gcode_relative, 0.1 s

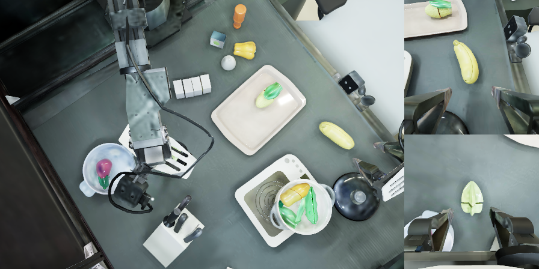R 170 -98 87, 1 -1 -100, -42 91 -1, 59. L -210 160 63, -1 -69 -72, -100 3 -1, 56. Camera 161 26 758, -12 -17 -98, -82 57 0

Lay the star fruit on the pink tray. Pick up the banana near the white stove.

T1 G91 G1 X0.1 Y0.3 Z-9.5 A0.1 B-0.1 C-0.1 S59.8
T2 G91 G1 X-0.1 Y-7.7 Z-7.6 A0.0 B0.0 C0.0 S54.8
